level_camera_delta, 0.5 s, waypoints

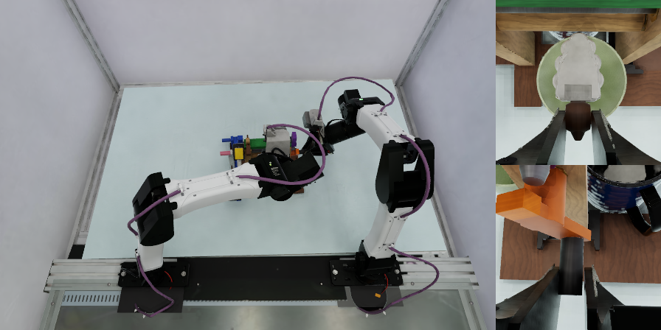R 153 833 526, -86 51 -7, -7 1 100, 12. L 48 785 436, -5 60 80, 100 0 7, 14. Camera 961, -2 87 50, 100 3 0

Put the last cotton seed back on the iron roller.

R500500500500500500488 L497498520500500500486
